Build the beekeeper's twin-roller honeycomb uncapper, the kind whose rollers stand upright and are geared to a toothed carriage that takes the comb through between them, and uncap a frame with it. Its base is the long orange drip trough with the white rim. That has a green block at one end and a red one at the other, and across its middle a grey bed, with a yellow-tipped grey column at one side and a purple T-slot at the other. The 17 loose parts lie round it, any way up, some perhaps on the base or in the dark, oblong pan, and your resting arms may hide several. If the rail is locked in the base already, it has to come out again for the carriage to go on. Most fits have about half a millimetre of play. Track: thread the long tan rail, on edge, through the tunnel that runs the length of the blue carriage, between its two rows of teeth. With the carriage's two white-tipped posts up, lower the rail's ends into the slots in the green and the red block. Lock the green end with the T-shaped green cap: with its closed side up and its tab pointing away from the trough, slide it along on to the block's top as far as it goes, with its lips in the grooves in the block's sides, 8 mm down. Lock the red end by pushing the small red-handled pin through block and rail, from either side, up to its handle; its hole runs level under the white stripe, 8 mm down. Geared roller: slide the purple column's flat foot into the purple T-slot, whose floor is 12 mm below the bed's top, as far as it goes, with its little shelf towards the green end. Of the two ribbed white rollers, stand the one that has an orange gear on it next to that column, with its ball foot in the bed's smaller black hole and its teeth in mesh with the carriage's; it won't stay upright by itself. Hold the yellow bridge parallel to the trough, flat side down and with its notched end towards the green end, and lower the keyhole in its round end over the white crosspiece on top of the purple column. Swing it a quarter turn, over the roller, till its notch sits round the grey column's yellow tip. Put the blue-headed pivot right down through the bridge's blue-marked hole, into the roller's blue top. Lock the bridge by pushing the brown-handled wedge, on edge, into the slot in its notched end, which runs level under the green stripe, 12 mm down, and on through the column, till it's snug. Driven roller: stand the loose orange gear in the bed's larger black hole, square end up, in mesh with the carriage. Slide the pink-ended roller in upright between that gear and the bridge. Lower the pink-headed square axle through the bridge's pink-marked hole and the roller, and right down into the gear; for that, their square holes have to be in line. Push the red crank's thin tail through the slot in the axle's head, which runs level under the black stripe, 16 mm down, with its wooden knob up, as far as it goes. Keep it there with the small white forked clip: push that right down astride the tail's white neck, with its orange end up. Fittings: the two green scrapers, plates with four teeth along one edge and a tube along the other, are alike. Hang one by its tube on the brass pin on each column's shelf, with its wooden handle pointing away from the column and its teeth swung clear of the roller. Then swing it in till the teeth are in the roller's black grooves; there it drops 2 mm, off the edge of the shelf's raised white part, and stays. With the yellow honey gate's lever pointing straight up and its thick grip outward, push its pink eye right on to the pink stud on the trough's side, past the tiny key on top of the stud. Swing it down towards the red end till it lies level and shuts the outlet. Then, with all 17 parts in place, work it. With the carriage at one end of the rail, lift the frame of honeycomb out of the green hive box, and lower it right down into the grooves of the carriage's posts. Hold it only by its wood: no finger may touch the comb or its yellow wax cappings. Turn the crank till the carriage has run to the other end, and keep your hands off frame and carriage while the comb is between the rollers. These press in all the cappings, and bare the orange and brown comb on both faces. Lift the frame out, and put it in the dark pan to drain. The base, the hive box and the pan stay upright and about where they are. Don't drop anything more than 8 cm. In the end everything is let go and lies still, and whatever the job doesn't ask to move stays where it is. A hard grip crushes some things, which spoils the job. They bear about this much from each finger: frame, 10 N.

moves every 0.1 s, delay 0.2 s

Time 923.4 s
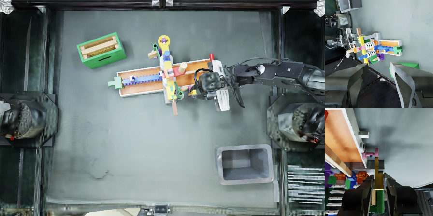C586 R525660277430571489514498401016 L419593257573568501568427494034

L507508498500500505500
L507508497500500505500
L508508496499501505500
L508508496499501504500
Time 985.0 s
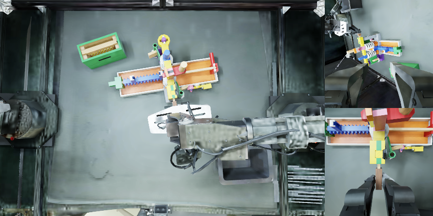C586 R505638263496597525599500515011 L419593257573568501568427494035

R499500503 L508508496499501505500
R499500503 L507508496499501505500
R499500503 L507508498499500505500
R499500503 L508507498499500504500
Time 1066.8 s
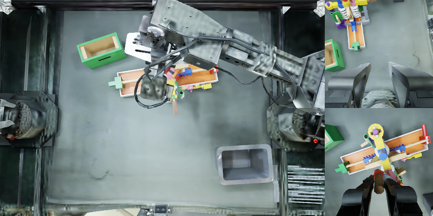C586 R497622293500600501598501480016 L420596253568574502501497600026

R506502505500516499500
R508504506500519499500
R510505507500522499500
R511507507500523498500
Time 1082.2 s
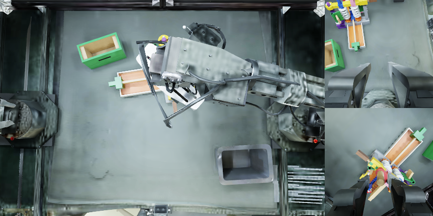C586 R503614267499600503421497562032 L420596253568574502501497600026

R504492497502478501500
R504493497502478501500
R504493497502478501500
R503493497502479501500
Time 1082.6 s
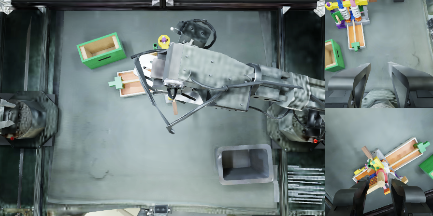C586 R505614266499600504407498538032 L420596253568574502501497600026

R503492497502479500500
R503493497502478500500
R503493497502478500500
R503493497502478500500
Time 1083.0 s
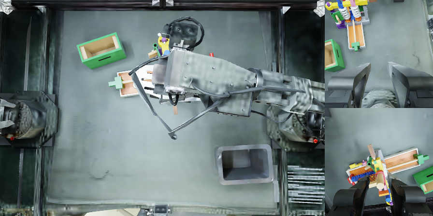C586 R506614265500600505401499511032 L420596253568574502501497600026

R503493497502478500500
R503493498502479501500
R503493498501479501500
R503493498502479500500
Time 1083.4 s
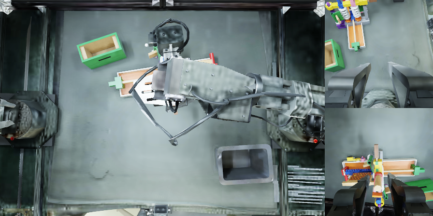C586 R508614264501600506401502483032 L420596253568574502501497600026

R503493498502478500500
R503494498502478500500
R502494498501478500500
R502493499502479500500
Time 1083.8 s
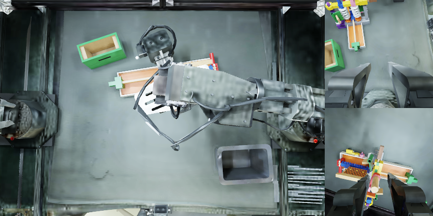C586 R509615264501600508410505457032 L420596253568574502501497600026

R502493498502479500500
R502493498502478500500
R501494498501478501500
R502494499501479500500
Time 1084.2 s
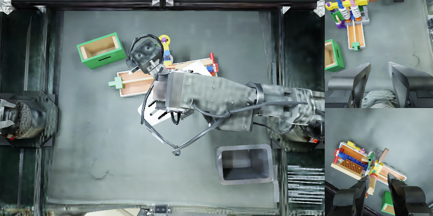C586 R510615264502600509425508434032 L420596253568574502501497600026

R502494498502479500500
R501494498502479500500
R501494497501478500500
R501493499501478500500
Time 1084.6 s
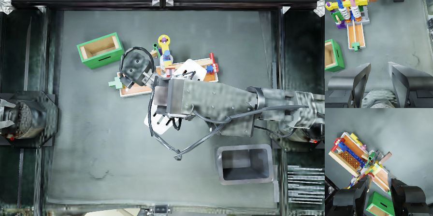C586 R511615264502599511446511417032 L420596253568574502501497600026

R501494499502479500500
R501493499502479500500
R501494497501478500500
R501494498501479500505
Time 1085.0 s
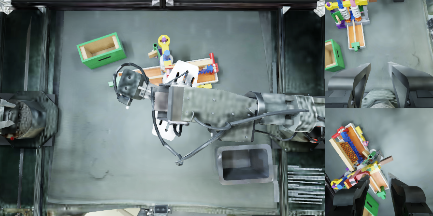C586 R511616265502599513471513405032 L420596253568574502501497600026

R501494498502479500505
R500494497502478499500
R500494497501478499500
R501495498501479499500
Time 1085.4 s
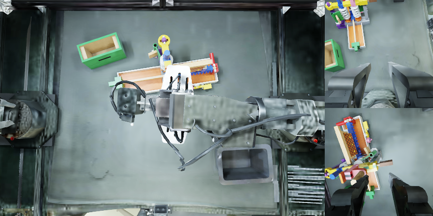C586 R510616265502599515498515401036 L420596253568574502501497600026

R501496498501479499500
R500495498501478499500
R500495497501478499500
R500495497501479499500
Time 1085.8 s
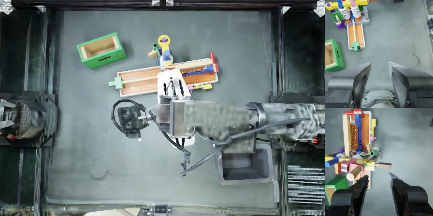C586 R510617265502599517526516405036 L420596253568574502501497600026

R500495497502479499500
R501495497501479499500
R500495497501478499500
R501496498501478499500
